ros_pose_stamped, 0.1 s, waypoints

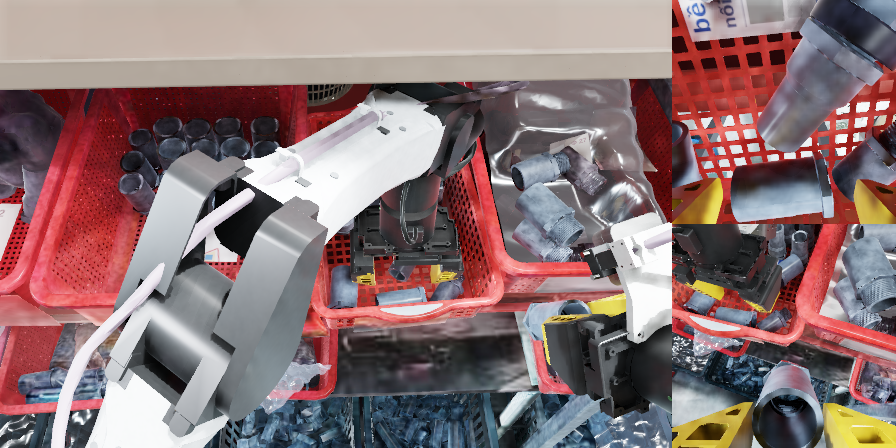R 247 -198 187, 69 24 -68, 32 -95 -1, 33. L 376 -76 48, -7 -5 -100, -3 -100 5, 65. Camera 50 14 616, 58 -2 -82, -3 -100 0
right_pose: {position: {x: 0.2469, y: -0.1979, z: 0.1870}, orientation: {x: -0.905, y: -0.148, z: -0.393, w: 0.070}}
right_gripper: {position: 0.0328}
left_pose: {position: {x: 0.3764, y: -0.0762, z: 0.0485}, orientation: {x: 0.999, y: -0.016, z: -0.036, w: 0.026}}
left_gripper: {position: 0.0648}

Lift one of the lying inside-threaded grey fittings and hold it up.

right_pose: {position: {x: 0.2469, y: -0.1979, z: 0.1869}, orientation: {x: -0.905, y: -0.148, z: -0.393, w: 0.070}}
right_gripper: {position: 0.0230}
left_pose: {position: {x: 0.3698, y: -0.0739, z: 0.0498}, orientation: {x: 0.998, y: 0.014, z: -0.060, w: 0.027}}
left_gripper: {position: 0.0655}
